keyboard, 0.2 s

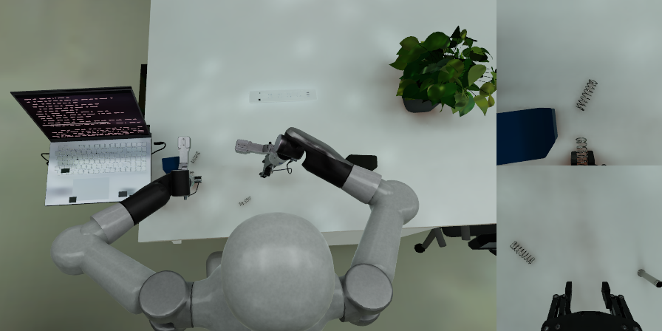R 67 1185 398, -26 96 7, 24 -1 97, 44. L -214 1257 375, -2 94 35, 100 0 5, 15. Camera 1277, 1 95 32, 100 -1 0

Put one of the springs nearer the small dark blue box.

R> d13 r4 w24 i1 e8 j1 x1 L> f1 z17
